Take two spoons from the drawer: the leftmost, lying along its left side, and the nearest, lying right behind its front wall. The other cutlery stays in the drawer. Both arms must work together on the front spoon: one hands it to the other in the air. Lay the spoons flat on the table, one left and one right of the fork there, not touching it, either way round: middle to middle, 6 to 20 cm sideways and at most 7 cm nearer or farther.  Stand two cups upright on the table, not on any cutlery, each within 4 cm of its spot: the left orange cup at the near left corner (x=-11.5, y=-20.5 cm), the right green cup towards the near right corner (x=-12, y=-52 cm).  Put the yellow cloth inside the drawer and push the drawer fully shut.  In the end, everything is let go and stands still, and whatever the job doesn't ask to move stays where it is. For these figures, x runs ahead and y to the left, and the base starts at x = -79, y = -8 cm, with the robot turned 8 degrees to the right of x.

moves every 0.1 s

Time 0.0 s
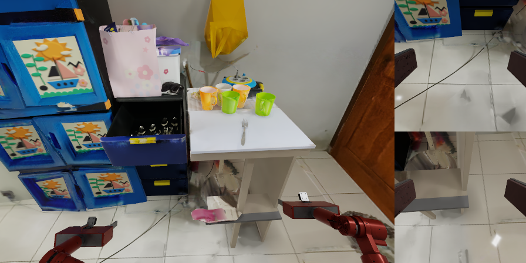C534 R601678378501568573600499499094e605637255 L400693364499569572600500501094e396639240 E500534

R500493500e500493500 L500493500e500493500
R499486500e500486500 L500488498e500486499
R499482500e500482500 L500485498e500483499
R500482500e500482500 L500484499e501483499
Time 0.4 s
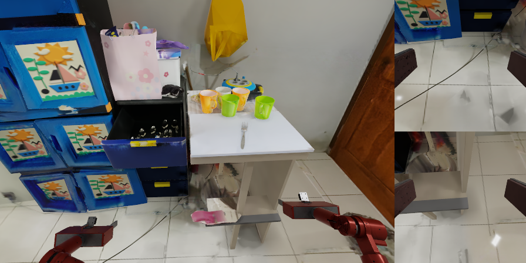C534 R603678378501568573600499500094e607637255 L402692363499569572600500502094e398639239 E500534

R500482500e500482500 L500484499e501482499
R500482500e500482500 L500484498e500482499
R499482500e500482500 L500484498e500483499
R500482500e500483500 L500484499e500483499
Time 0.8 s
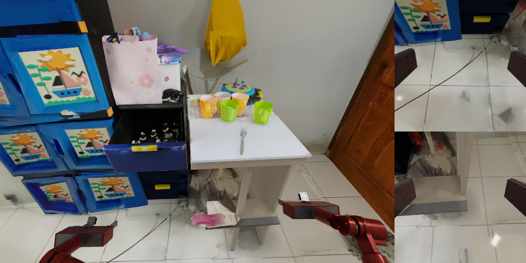C534 R601679376501568573600499499094e605638253 L400693362499569572600500501094e395640238 E500534

R500482500e500482500 L500484499e500483500
R499483500e500483500 L500485499e500483499
R499490500e501490500 L500492499e500490499
R500496500e501497500 L500498499e500497499
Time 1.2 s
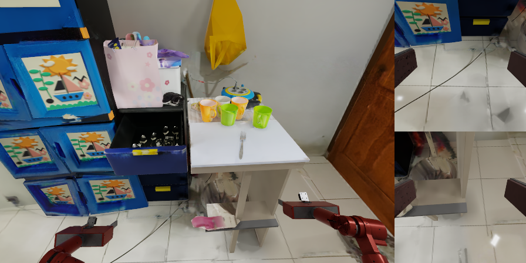C534 R601679378501568573600499500094e606638255 L400693363499569572600500502094e396640239 E500534

R500499500e500500500 L499501498e500500499
Re500500500 L499501498e500500499
Re500500500 Le500500500
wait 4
R499490495500499500500 L498492499498499500500
R498481490499497500500 L497484498496498499500
R497465480498494500500 L493469498494496498500
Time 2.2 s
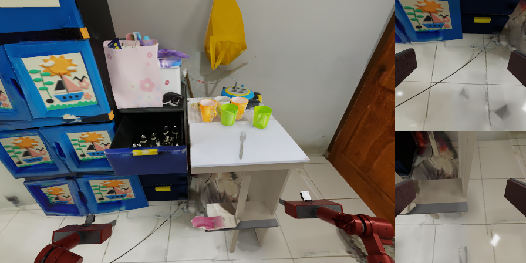C534 R601673375498569572600500503094e608638255 L399689362498572569600499505094e396640242 E500534

R496450472498492499500 L489458496491494498500
R495444470498491499500 L488452495490493499500
R493443470497491499500 L489451494490493498500
R490443473497491499500 L490452492490494498500
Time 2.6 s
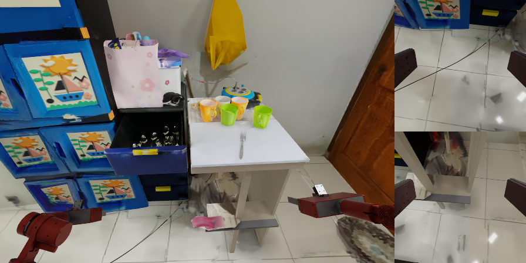C534 R598649362490572568599499516094e615635258 L395669359494582557599498514094e397638256 E500534

R487440477498491500500 L490453491490494498500
R485440478498491500500 L489453487490493498500
R482440480498491499500 L489453484490493498500
R481439481498492499500 L497456480490492495500
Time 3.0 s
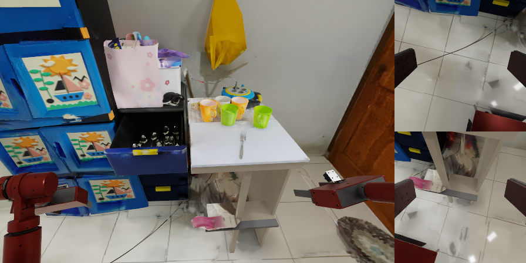C534 R591624352481575563596499529094e618626277 L389650352491590542597499524094e415629278 E500534

R480439483499491499500 L493455480491492497500
R480442484499491499500 L494458480491493498500
R482446484498492500500 L492461481491494498500e483473535
R487463490499495500500e500461533 L494473487494496499500e485482523
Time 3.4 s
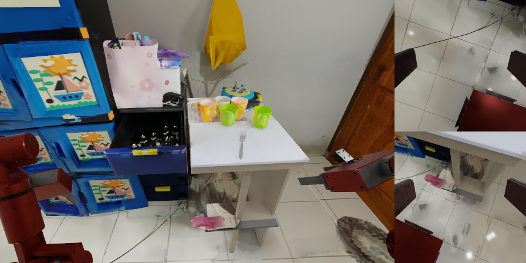C534 R583601345474577559592500540094e614609300 L386634344490595529594499534094e417617294 E500534

R492477494500497500500e507474517 L496483493497498500500
R497489497 L498492497
R499496500 L499498500
hold
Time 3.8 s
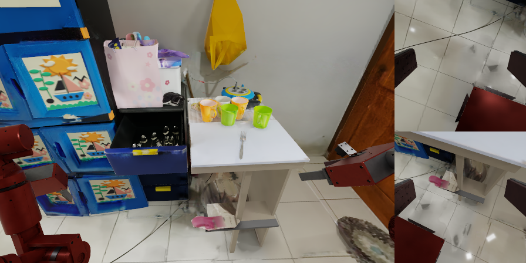C534 R581597344473577558591500542094e616603304 L386631343490596527594500535094e415614297 E501535

hold
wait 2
E529575
E529575
E510530
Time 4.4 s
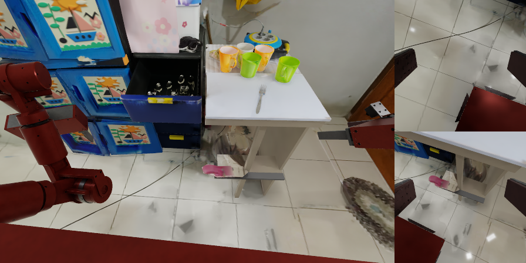C548 R590592334479577561595500532094e620598291 L395626353493596528597500525094e420610305 E506548

hold
hold
B505500499
B510500497
B514500495
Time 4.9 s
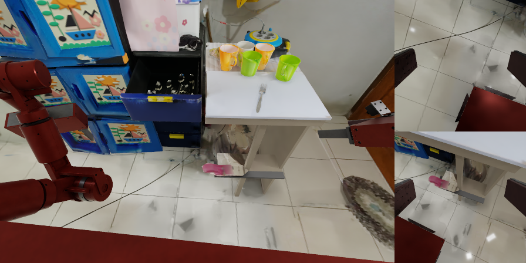C548 R590592335479577561595500532094e620598291 L396626354493596528597500525094e421610305 E506549

B517500495
B518501494
B518501493
B519501493
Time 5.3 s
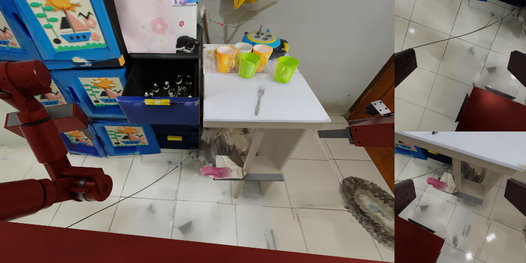C549 R594592336479577561594500533094e624598293 L399626354493596528597500525094e424609305 E506549

B519501494
B518501494
B518501494
B518501494
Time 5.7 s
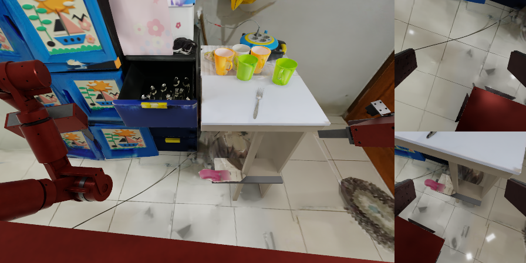C549 R591593333480577561595500532094e621599290 L396627353493596528597500525094e421610304 E506549

B518501493
B519501493
B518501493
B518501493
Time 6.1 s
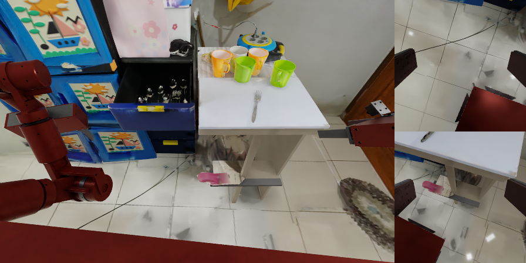C549 R592593332479577561595500532094e622599289 L397627351493596528597500525094e422611302 E506549

B518501494
B518501494
B519501494
B519501493
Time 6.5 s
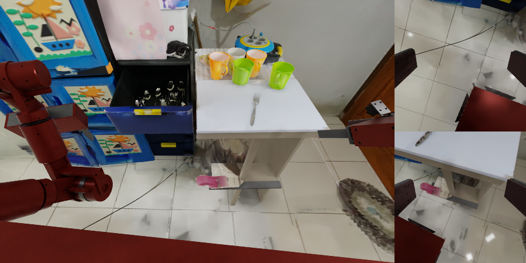C549 R593594331480577561595500532094e623600288 L398628351493596528597500524094e423611303 E506549

B519501493
B518501493
B518500493
B518500494
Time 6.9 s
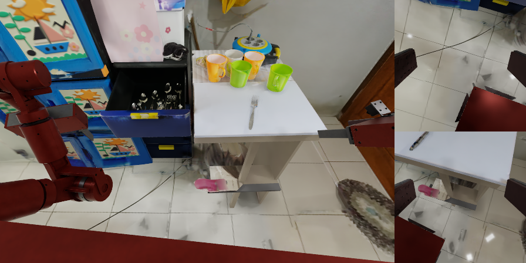C548 R591593334479577561594500533094e622599291 L396627352493596528597500525094e422610304 E506549

B518500494
B518500494
B518500494
B518500493
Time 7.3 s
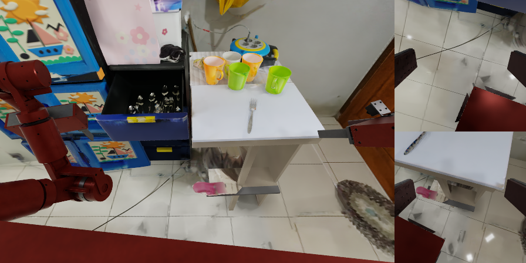C549 R593593332479577561594500533094e624599290 L398626350493596528597500526094e424610302 E506549

B518500493
B519500494
B519500494
B519500494
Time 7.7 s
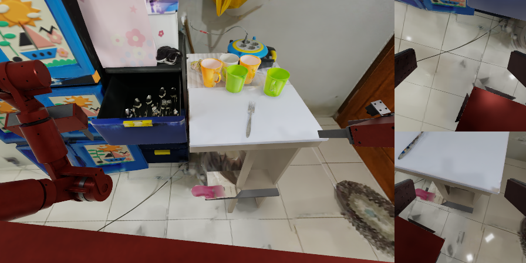C549 R588592334479577561594500533094e618597291 L393625352493596528597500525094e419609304 E506549

B518500493
B518500493
B518500493
B518500493
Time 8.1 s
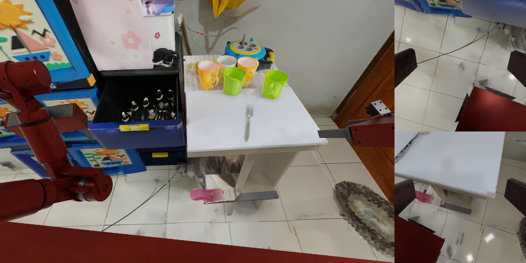C549 R592596334479577561594500533094e623602291 L397629352493596528597500525094e423613303 E506549

B518500494
B518499494
B519499494
B519500494
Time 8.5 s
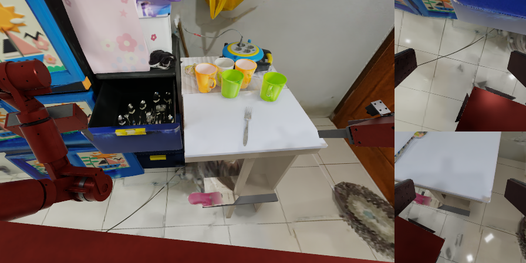C549 R593596334479577561594500533094e623602291 L398629352493596528597500525094e423613304 E506549

B519500493
B518500493
B518500493
B518500494
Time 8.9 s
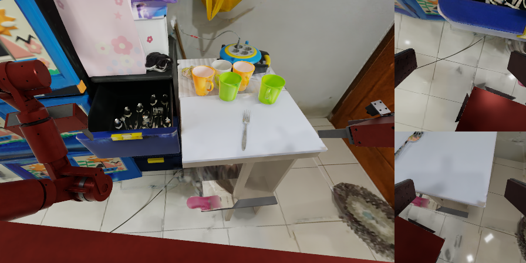C548 R594593333479577561594500533094e625599290 L399626351493596528597500525094e425610302 E506549

B518500494
B519500494
B519500494
B518500493
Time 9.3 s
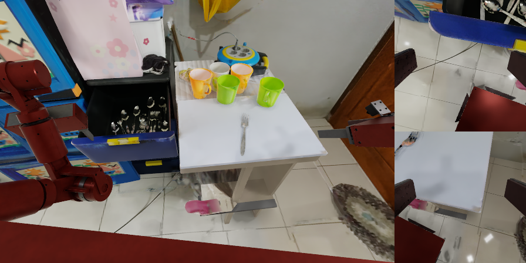C549 R593596335479577561594500533094e623601292 L398629352493596528597500526094e423613304 E506549

B518500493
B518500493
B518500493
B519500494
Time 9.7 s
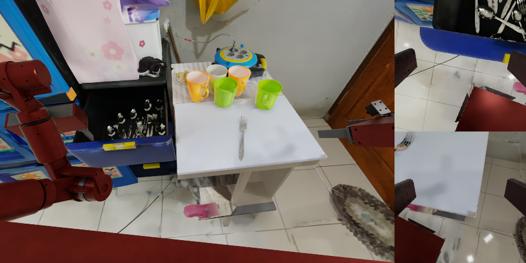C549 R596592332479577561594500533094e626598289 L401625350493596528597500525094e426609302 E506549

B519500494
B519499494
B518499494
B518500493
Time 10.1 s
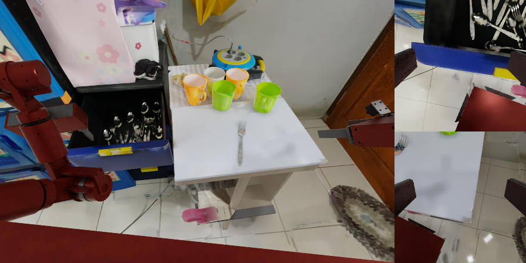C550 R589595332479577561594500533094e619601289 L394629350493596528597500526094e419612301 E506549

B518500493
B518500493
B519500493
B519500494
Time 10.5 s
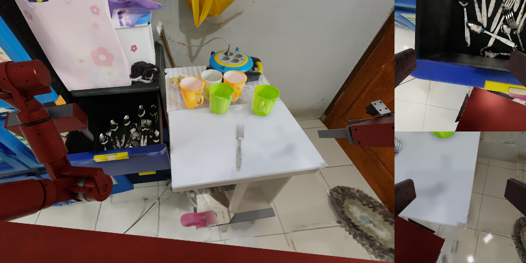C549 R592593332479577561595500532094e622599289 L397627351493596528597500525094e422610302 E506549

B519500494
B518500494
B518500494
B518500493
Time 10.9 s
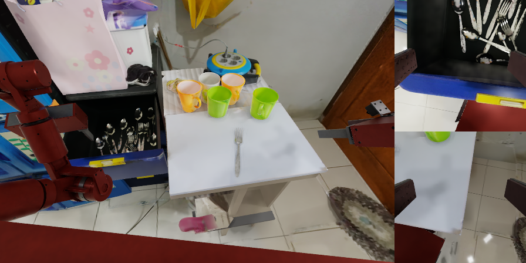C549 R591594332479577561594500533094e621599289 L396627350493596528597500525094e422611302 E506549

B518500493
B519500493
B519500493
B514500496
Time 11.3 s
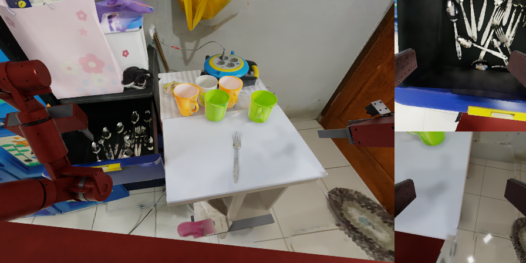C549 R591593334479577561594500533094e621599290 L396627352493596528597500525094e421610303 E506549

B509500498
hold
hold
hold
hold
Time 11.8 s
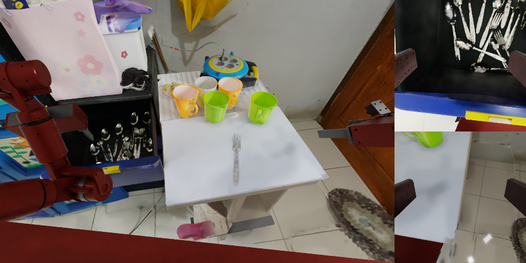C551 R593596327480577561595500531094e623602283 L399630349494596528597500523094e423613300 E506549

L499509506497498502460
L499518513494496505460
L498535524490493510460
L497550533486490513461
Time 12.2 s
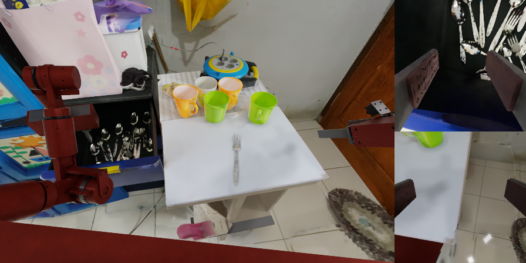C551 R593596327480577561595500531094e623602283 L397642357481597515594514531039e423613300 E506549

L495558531485491513473
L492559528487492512490e484487516
L487557516492496507500e478497508
L482555505497499502500
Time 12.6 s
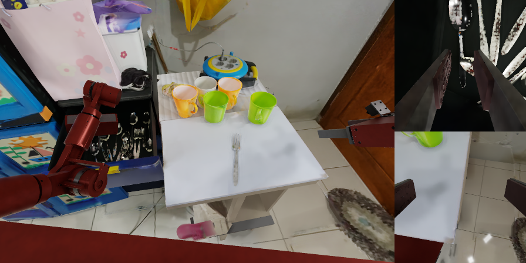C551 R593596327480577561595500531094e623602283 L394666367467594498588531536022e419611303 E506549

L486540500
L492523498
L496510500
L499503499
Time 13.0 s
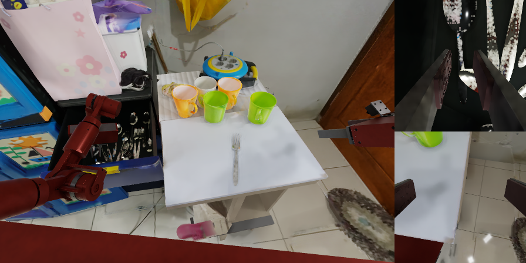C551 R593596327480577561595500531094e623602283 L391676366467594497588532536022e416613302 E506549

hold
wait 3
L499502500
L497505500
L495510500
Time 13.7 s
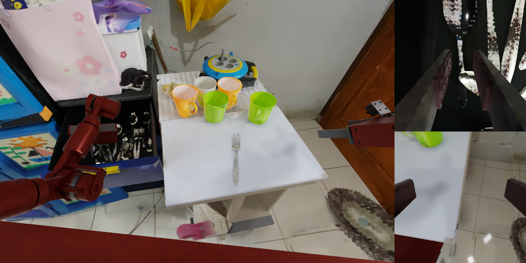C551 R593596327480577561595500531094e623602283 L390677366467594498588532536022e415614302 E506549

L494513499499500501500
L494513499
L494513499
L496509499
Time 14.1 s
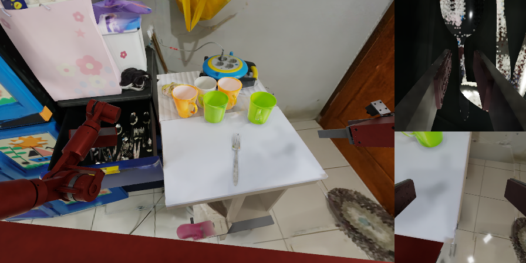C551 R593596327480577561595500531094e623602283 L388683366466594497587533536022e414614301 E506549

L498505500
L499502500e494500501
Le494500500
hold
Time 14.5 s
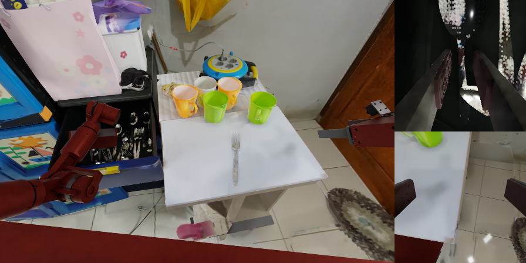C551 R593596327480577561595500531094e623602283 L387684366466594497587533536022e412615301 E506549

hold
hold
L499501500500499501495
L498502499500499501495
L498502499500500500491
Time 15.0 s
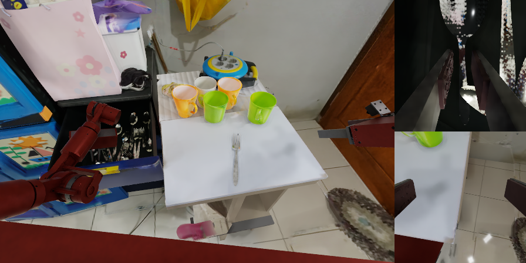C551 R593596327480577561595500531094e623602283 L387684366466594496587533537016e412615301 E506549

L498503499500500500492
L498502500500500500494
L499501500500500500495
L499501499500500500495
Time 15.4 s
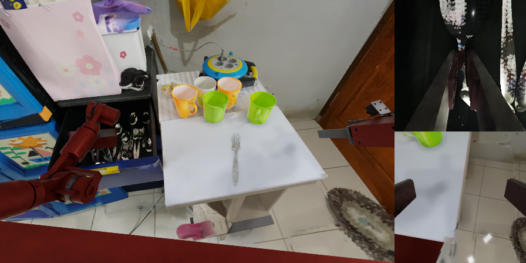C551 R593596327480577561595500531094e623602283 L386684366466594497587533537009e412615301 E506549

L499501500500500500495
L499500500500500500495
L500500500500500500505
hold
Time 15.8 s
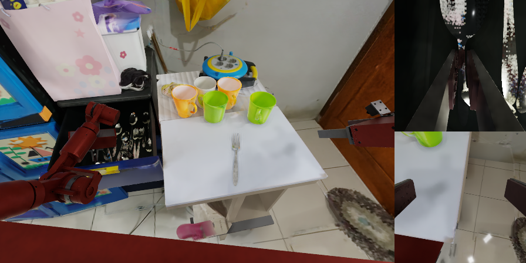C551 R593596327480577561595500531094e623602283 L386684366466594497587533537008e411615301 E506549

hold
L498500499499501502500
L496499499498503504500
L495498499498504505500
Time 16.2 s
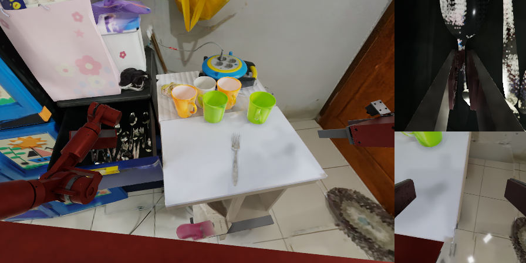C551 R593596327480577561595500531094e623602283 L385684366462593496587536534008e412615301 E506549

L494498499498505506500
L496492501499503503500
L500485503
L505466505500501499500
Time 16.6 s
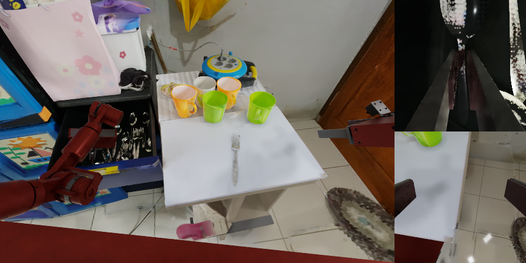C551 R593596327480577561595500531094e622602283 L384679366459591496586540530008e412614302 E506549

L508451505500503498500
L511441505500504497500
L514439503499505497500
L515436502499506497500e499478518
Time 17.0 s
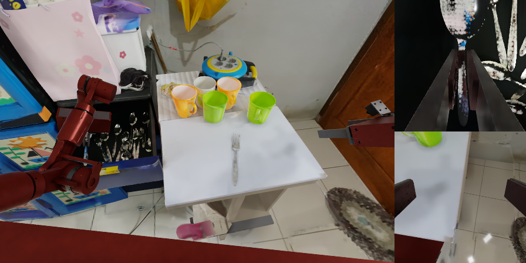C551 R593596327480577561595500531094e622602283 L389655367462593498590537523008e414608307 E506549

L514438502499506496500e497475519
L518440501498506496500
L523440500499506496500
L534447497499507496500
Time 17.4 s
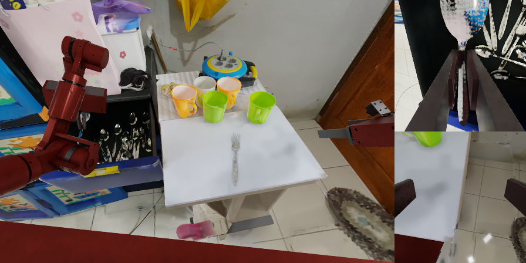C551 R593596327480577561595500531094e622602283 L398629367468595498594532514008e417596314 E506549

L544455493499507496500
L553468490499507496500
L559479488499507496500
L562486486498506496500
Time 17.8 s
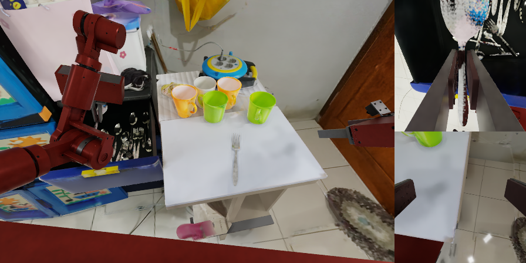C551 R593596327480577561595500531094e622602283 L421617361473596499596527503008e430588315 E506549

L562490486498506496500e530489494
L563490485499506496500e529489493
L561490485499507496500
L563491484499506496500
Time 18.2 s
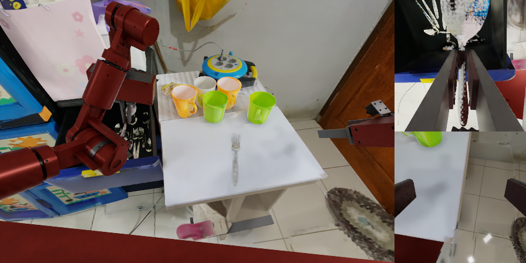C551 R593596327480577561595500531094e622602283 L448613354479598499598521495008e441583313 E506549

L561493484499505496500
L560496482500504495500
L560500479501502494500
L559503479502500494500
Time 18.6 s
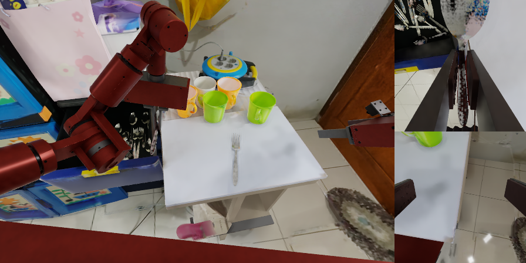C551 R593596327480577561595500531094e622602283 L474612346487599500599513492008e442576314 E506549

L559505478502499493500
L559506477502498492500
L557506477502498493500
L543511482502499495500
